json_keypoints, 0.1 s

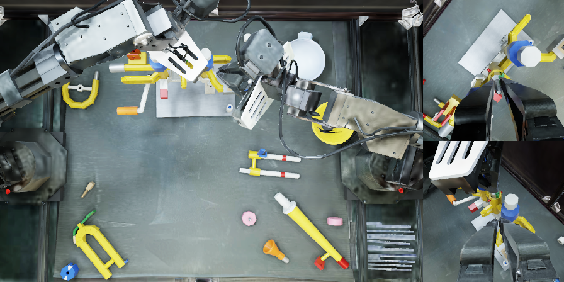R 169 -36 309, 41 73 -54, 84 -53 -7, 0. L 214 45 270, 17 -20 -96, -69 -72 3, 6. Camera 1 -5 857, 8 -2 -100, 0 -100 2
{"right": {"points": [119.6, -123.1, 374.2, 160.8, -30.2, 309.7, 177.6, -40.9, 308.2]}, "left": {"points": [194.1, 69.3, 386.2, 205.2, 35.6, 270.8, 223.4, 54.7, 270.0]}}

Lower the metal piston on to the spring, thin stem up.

{"right": {"points": [119.6, -123.1, 374.2, 160.8, -30.3, 309.5, 177.7, -41.0, 308.0]}, "left": {"points": [197.1, 69.8, 372.7, 207.6, 38.2, 257.0, 221.7, 52.4, 256.1]}}
